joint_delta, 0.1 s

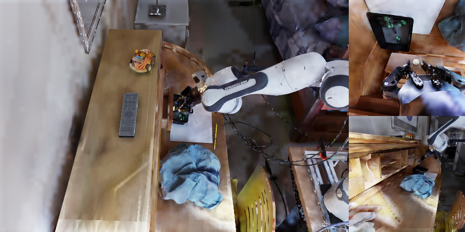R joints -51 37 25 -103 35 177 -71, 691 -391 194, 67 -11 -74, 1 99 -15, 38. Camera 701 466 1209, 0 -62 -79, -100 -2 1

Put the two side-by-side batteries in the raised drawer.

R553486417483484462548501
